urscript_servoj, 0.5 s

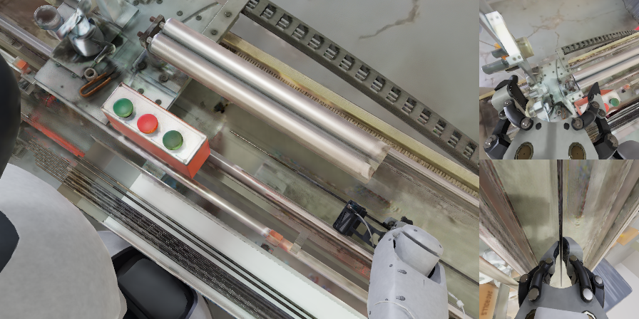R joints -20 -43 -11 -62 -83 -30 10, 515 -353 43, 38 7 -92, 91 14 38, 5. L joints 81 -54 -112 -124 36 -5 -76, 456 348 408, 77 -23 -59, -26 -97 3, 121. Camera 186 -206 1052, 22 20 -96, 67 -74 0
servoj([-0.3451, -0.7574, -0.1843, -1.0776, -1.4517, -0.5183, 0.1831]) # right
rq_move(244) # right
servoj([1.4071, -0.9338, -1.9518, -2.1633, 0.6317, -0.0921, -1.3207]) # left
rq_move(0) # left

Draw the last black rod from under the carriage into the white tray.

servoj([-0.2185, -0.3244, -0.1855, -1.5592, -1.4525, -0.6926, 0.2404]) # right
rq_move(255) # right
